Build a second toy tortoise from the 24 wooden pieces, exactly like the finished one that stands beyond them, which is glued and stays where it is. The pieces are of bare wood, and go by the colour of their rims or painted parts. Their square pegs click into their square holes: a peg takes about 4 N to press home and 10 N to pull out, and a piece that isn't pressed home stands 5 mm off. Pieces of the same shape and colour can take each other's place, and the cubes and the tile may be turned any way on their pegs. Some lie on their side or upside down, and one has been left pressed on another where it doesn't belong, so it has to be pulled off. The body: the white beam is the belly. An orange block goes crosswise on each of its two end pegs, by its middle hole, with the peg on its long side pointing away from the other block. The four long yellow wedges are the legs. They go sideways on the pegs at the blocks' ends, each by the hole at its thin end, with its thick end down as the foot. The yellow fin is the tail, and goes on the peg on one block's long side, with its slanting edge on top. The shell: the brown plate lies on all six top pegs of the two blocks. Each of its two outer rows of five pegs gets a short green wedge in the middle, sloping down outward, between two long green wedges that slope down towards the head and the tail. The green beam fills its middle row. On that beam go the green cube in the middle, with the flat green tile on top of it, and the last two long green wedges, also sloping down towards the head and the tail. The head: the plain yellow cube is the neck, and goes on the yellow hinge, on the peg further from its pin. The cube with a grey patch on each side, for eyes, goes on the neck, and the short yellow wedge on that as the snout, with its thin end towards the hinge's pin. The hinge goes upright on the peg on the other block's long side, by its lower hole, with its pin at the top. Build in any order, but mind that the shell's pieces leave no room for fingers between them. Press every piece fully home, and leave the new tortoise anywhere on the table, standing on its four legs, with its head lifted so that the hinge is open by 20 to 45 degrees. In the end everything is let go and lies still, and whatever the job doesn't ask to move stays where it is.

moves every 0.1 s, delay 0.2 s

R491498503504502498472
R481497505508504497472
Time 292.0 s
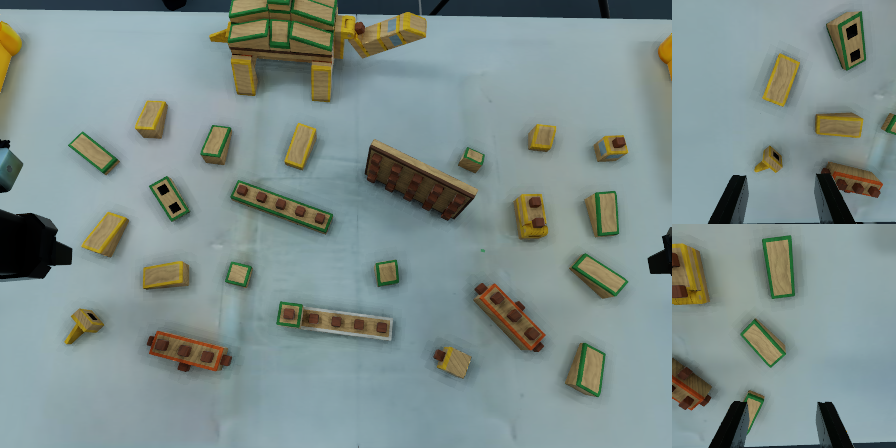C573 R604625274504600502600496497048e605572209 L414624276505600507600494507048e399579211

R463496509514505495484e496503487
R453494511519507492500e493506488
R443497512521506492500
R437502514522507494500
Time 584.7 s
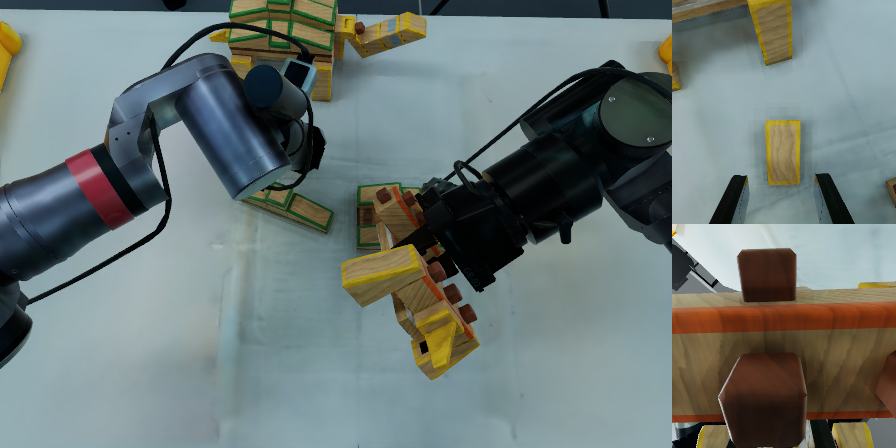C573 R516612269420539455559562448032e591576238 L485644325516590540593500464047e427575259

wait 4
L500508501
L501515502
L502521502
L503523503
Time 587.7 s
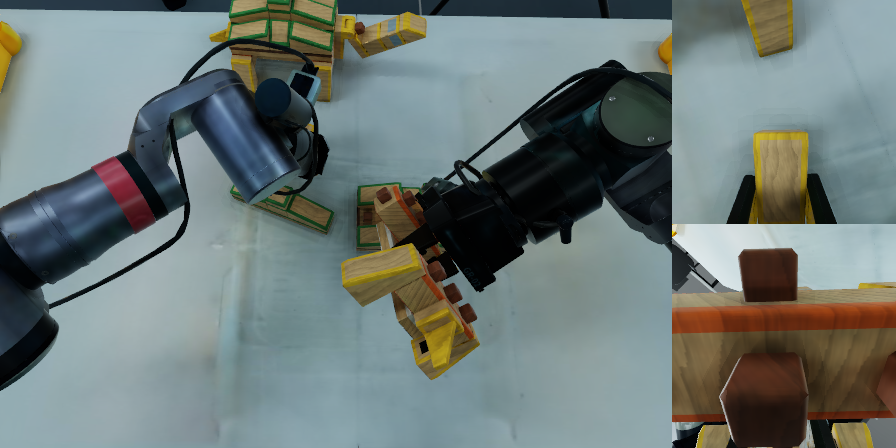C573 R516612269420539455559562448032e591576238 L486650326515591539594499466031e431576259

Re504495503 L503458498491473480490
R500498507505500497490e506492507 L503458497488471479490
R501496513510499495490 L504458496486471479490
R501491525518497492490 L504458497485471480490
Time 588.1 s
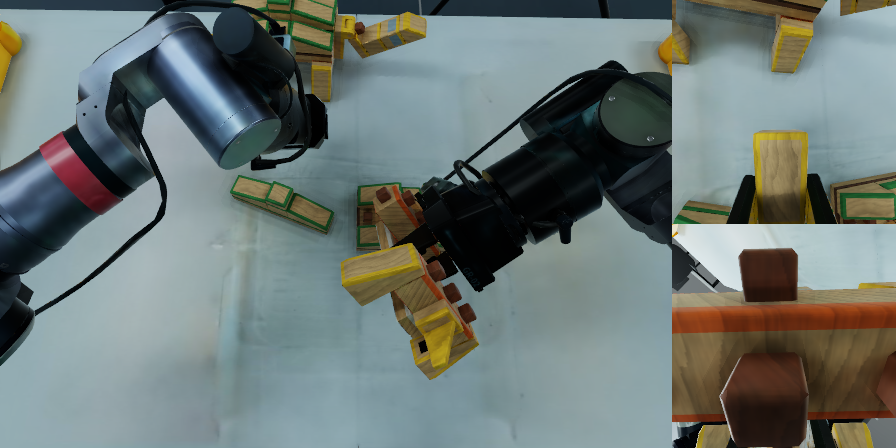C573 R516611270420540455559562448032e592575239 L488633325525591534596474498031e426575259

R503490533523496488490 L505459496483472480490e507504498
R503490544528494485490 L507459496482472480490e511505499
R503494550530492483490 L508459496482471480490
R502495549529491483490 L508459496482472481490
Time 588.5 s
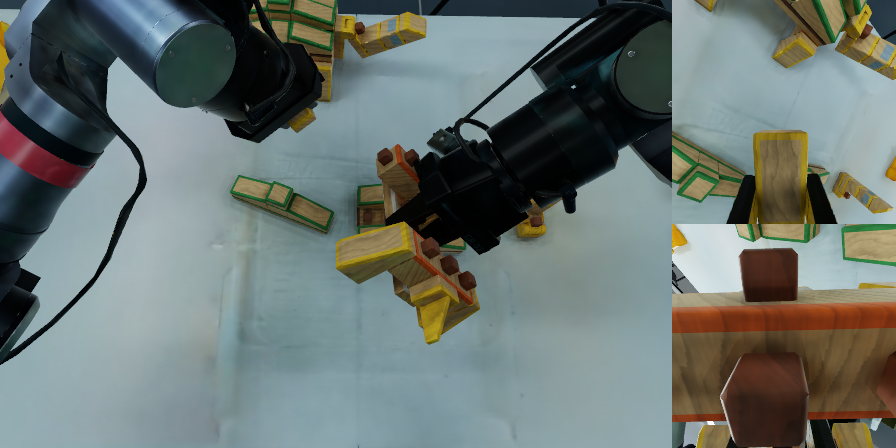C573 R518609281429562465571563468032e593569246 L489616323538589525576454546031e426576258

R502497545526491484490 L507459496482473481490
R501501534521492486490 L507463496481473481490
R501503527516493488490 L506468496479474482490
R500504516511495492490 L506474497478476484490e501496505
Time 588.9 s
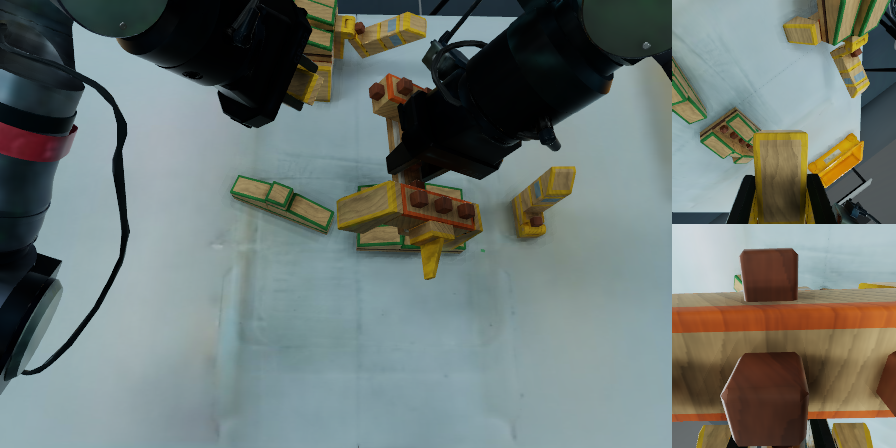C573 R520608299451586487587550500031e590561257 L492601321552583520536458583031e430576258

R500503512507497494490 L506478497478478485490e496495505
R500502505503498497490 L509489500484483490490
R499500502 L516496502489488493490
L520502502494495496490
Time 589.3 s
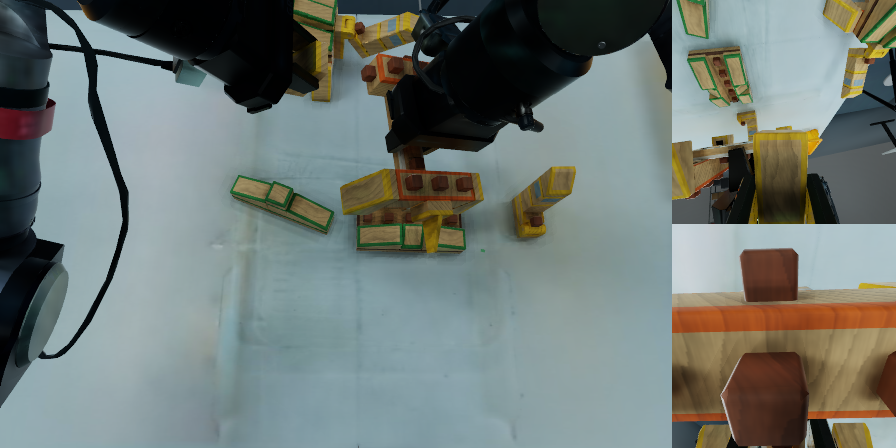C573 R520609306462592497591538512031e588559260 L495591319563576514497483599031e431576260

L517504503e499496504
L509503501e494496503
L500502501
hold
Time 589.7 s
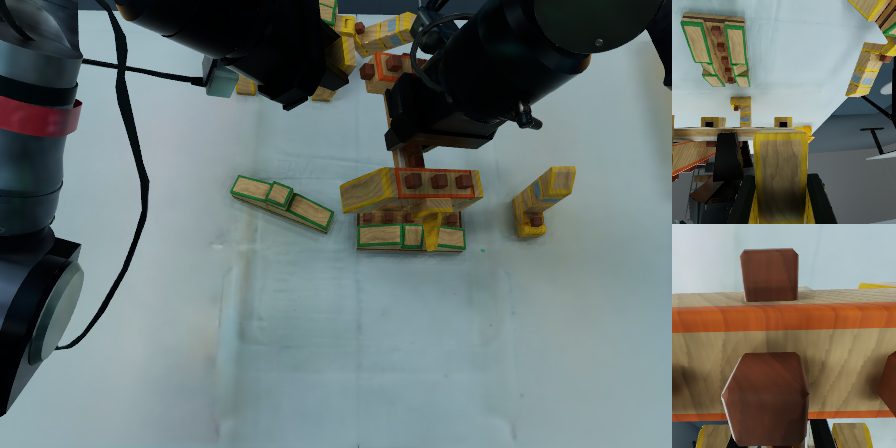C573 R520609306462592497592538513031e588559261 L501591319566574513490491599031e434575260

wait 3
L502507501501499500490
L503514502
L507514500
L509509500
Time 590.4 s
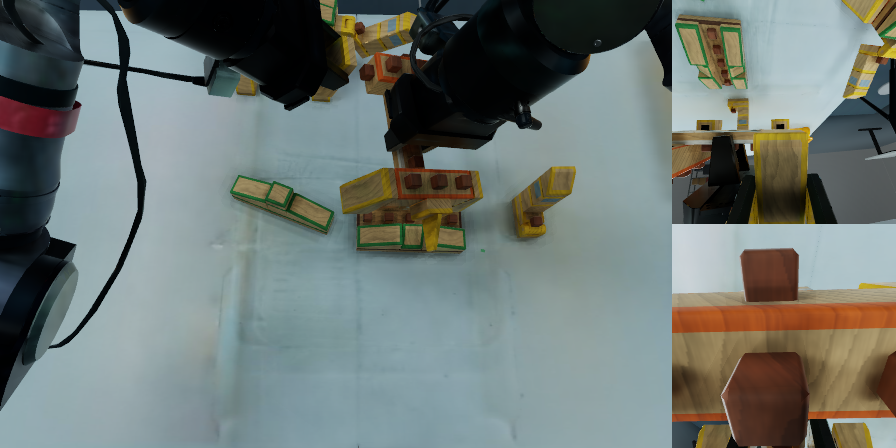C573 R520609306462592497592538513031e588558261 L501592320566574515489490599031e433575261

L507504500
L503501500
hold
hold
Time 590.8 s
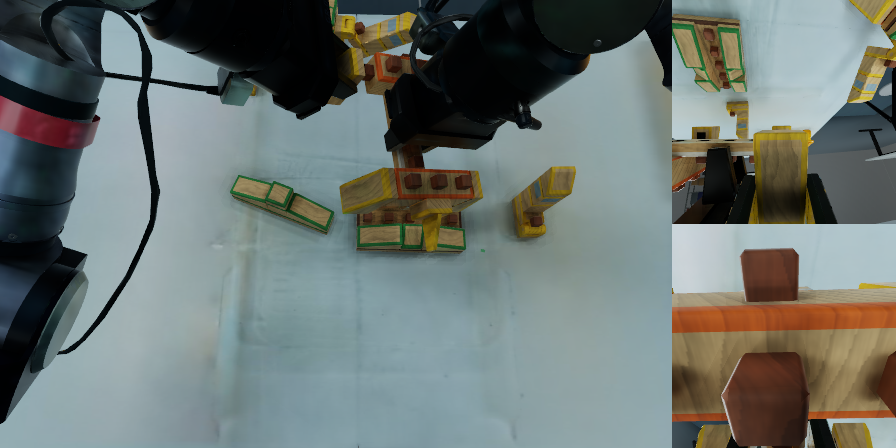C573 R520609306462592497592538513031e588558261 L504596320566574514489491599031e435576260

L503501499
L505502499
L506502500
L505502500
L505501500
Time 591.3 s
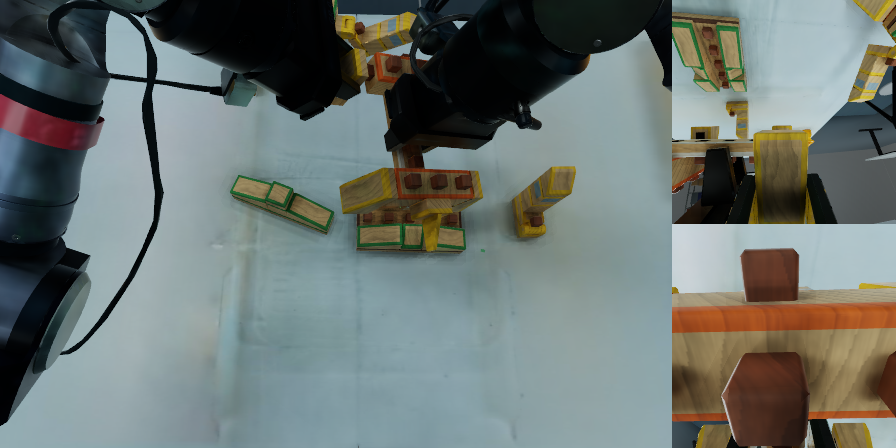C573 R520609306462592497592538513031e588558261 L505597320566574515489490599031e435576260

L505502500
L503501500e496499501
Le495499501
hold
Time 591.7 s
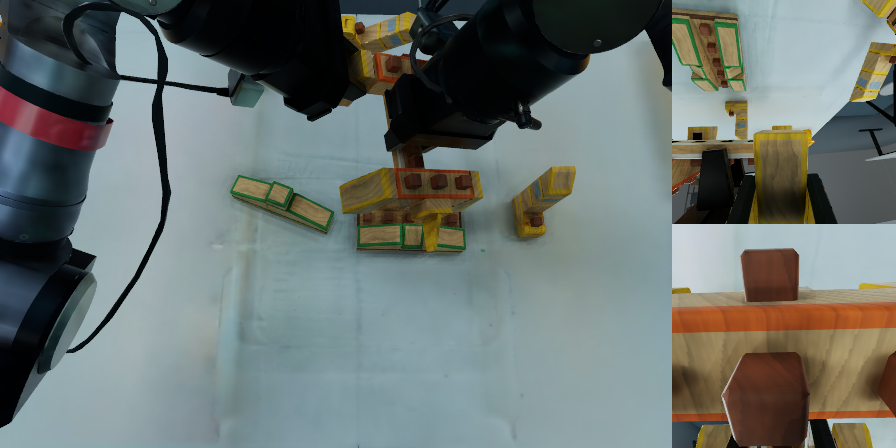C573 R520609306462592497592538513031e588558261 L506597321566574515489490599031e436576260

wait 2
L503501500
L505502501
L509504499
L513506495500502499490
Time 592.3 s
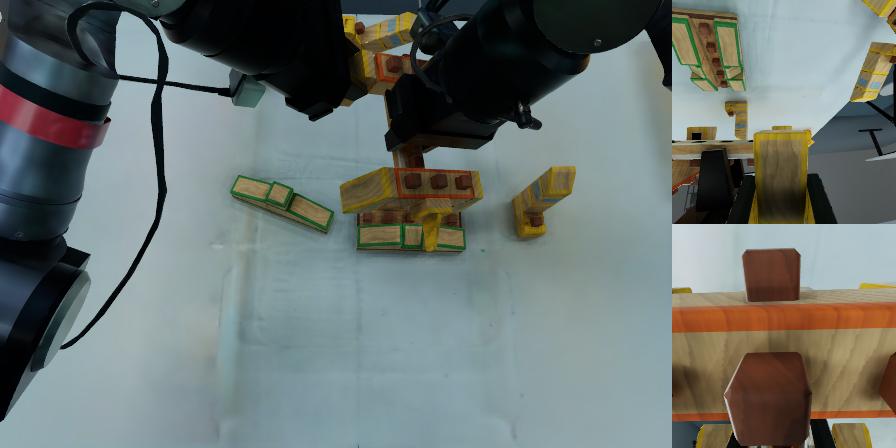C573 R520609306462592497592538513031e588558261 L507598321566574515489490599031e435576260

L514507492
R498499500 L516509490498503500490
R495497501 L515508490498503500490e502499502
R493495502502500503490 L514506490498503500490e500498502
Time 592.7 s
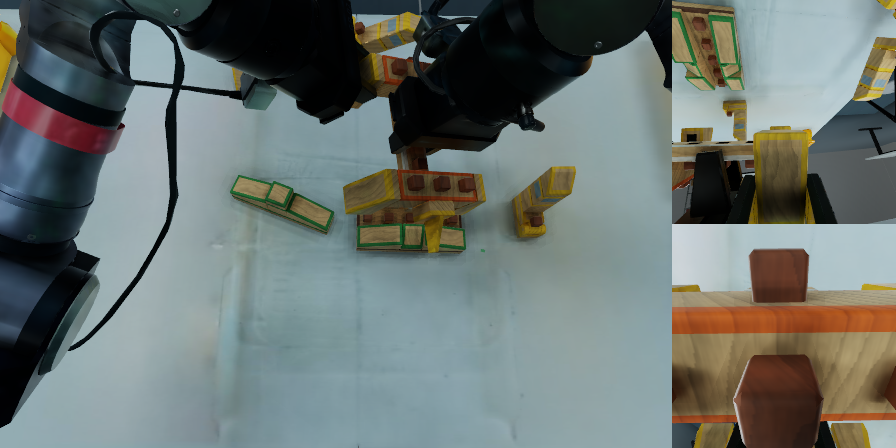C573 R522610306464593496592536512031e588558261 L509599321566574515489490599031e437576260

R490493503502499504490 L510504491498503499490
R488492504502499504490 L509503492498504497490
R488491505502499504490 L508502492499502499490
R487491504503499504490 L507501492499500502490
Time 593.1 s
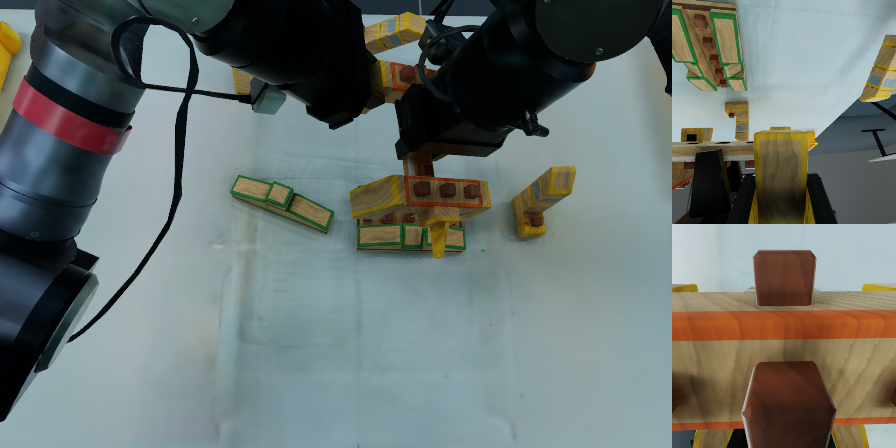C573 R523612305465594495593535511031e588559260 L511601320566574514490490599031e437576261

R487491504503499504490 L500498495500500501490
R487491504502499504490 L493495499500501499490
R489492504502500504490 L490494501499500498490e489497501
R492494504502500503490 L490494503500499499490
